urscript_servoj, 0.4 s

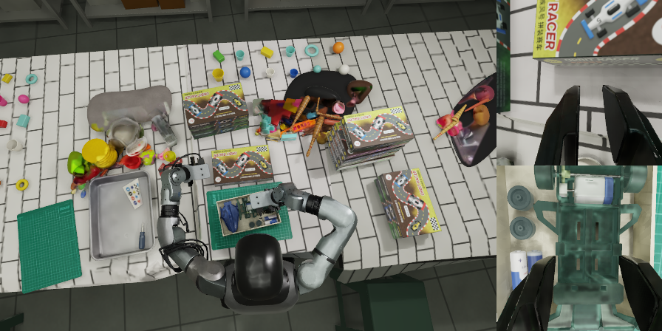R joints -113 -58 92 -16 61 39 44, 244 -29 51, -7 38 -92, 99 16 -1, 46. L joints -67 61 -33 32 -8 1 -71, 387 193 54, 40 -51 -76, -91 -13 -39, 17. Camera 73 41 1074, 30 -2 -95, -3 -100 1
servoj([-1.9760, -1.0050, 1.6117, -0.2826, 1.0608, 0.6807, 0.7737]) # right
rq_move(111) # right
servoj([-1.1635, 1.0572, -0.5680, 0.5632, -0.1328, 0.0119, -1.2330]) # left
rq_move(203) # left

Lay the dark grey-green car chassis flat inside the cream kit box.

servoj([-1.9457, -1.0238, 1.5916, -0.2507, 1.0439, 0.5751, 0.8105]) # right
rq_move(148) # right
